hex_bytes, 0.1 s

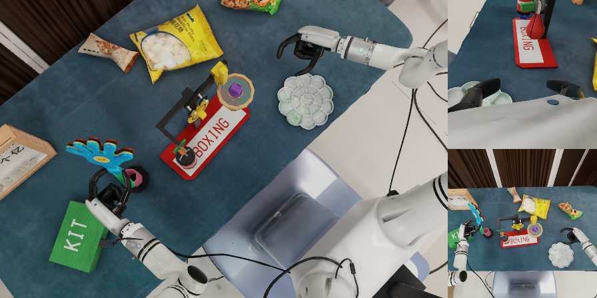R 185 929 411, -66 48 -58, -69 -7 72, 60, tips -1 90 130, -12 142 148, -18 69 92, -34 75 80, -51 77 69. L -244 842 109, 17 -6 98, -98 13 18, 32, tips -1 96 120, 17 126 146, 20 69 88, 37 74 78, 53 77 69. Camera 1052, 1 98 19, 100 -1 0

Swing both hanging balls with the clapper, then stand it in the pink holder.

8008008008008008006228008008008008008008008008008008008008008008007F48208178147CA81BFFF800800800800800800800800800800800800800800800
